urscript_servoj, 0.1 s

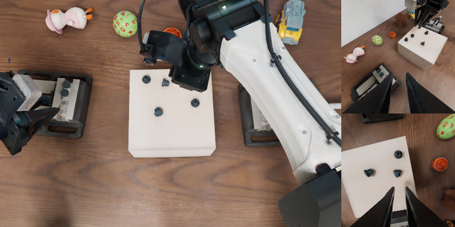R joints 26 122 111 -68 -15 -51, 391 -9 149, 5 32 -95, 98 -20 -1, 21. L joints 18 74 55 -46 48 58, 302 226 203, 52 -59 -62, -75 -66 0, 26. Camera 151 -2 712, 27 1 -96, 3 -100 -1
servoj([0.4563, 2.1318, 1.9415, -1.1872, -0.2672, -0.8880]) # right
rq_move(195) # right
servoj([0.3214, 1.2928, 0.9567, -0.7997, 0.8300, 1.0045]) # left
rq_move(182) # left

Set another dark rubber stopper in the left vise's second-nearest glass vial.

servoj([0.4740, 2.1366, 1.9254, -1.1607, -0.2857, -0.9230]) # right
rq_move(194) # right
rq_move(179) # left
